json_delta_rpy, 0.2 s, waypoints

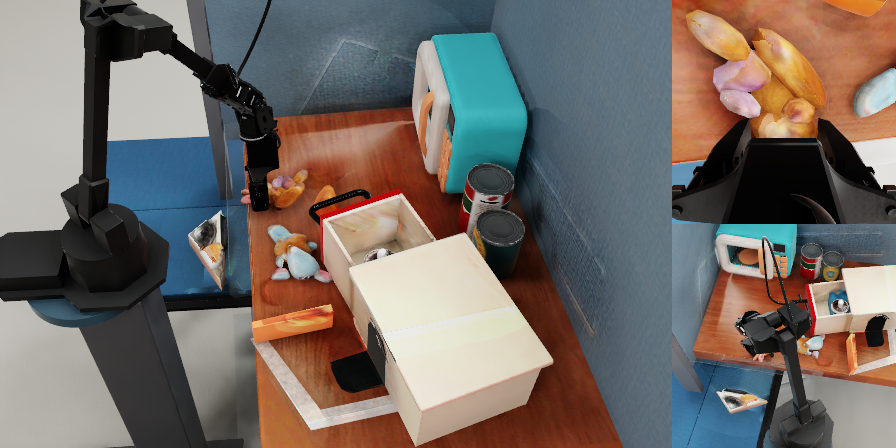R 202 154 17, 2 -21 -98, 6 -98 21, 48. Camera 267 -642 810, 5 67 -74, 100 -7 0

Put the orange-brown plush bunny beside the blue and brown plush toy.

{"arm": {"position": {"x": 0.1, "y": 1.2, "z": 8.7}, "rotation": {"roll": 0.4, "pitch": -0.1, "yaw": 0.9}, "grip": 1.00}}
